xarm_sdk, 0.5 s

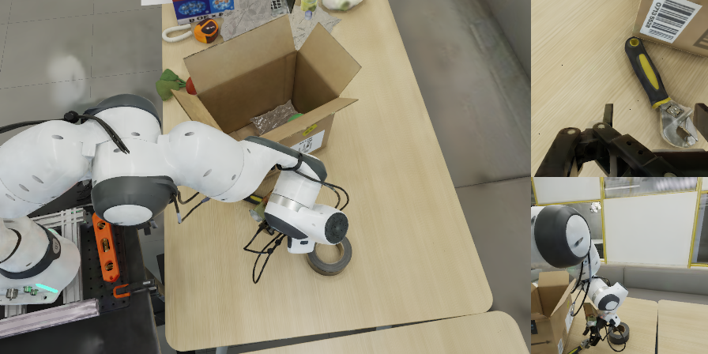R 573 59 76, -28 54 -79, 83 55 8, 73. Camera 439 -392 1206, 11 44 -89, 97 -23 1
arm.set_servo_cartesian([572.6, 59.3, 76.1, 174.5, -37.0, 126.6])
arm.set_gripper_position(733)

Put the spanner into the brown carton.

arm.set_servo_cartesian([584.8, 63.5, 70.1, 173.7, -37.0, 127.0])
arm.set_gripper_position(731)
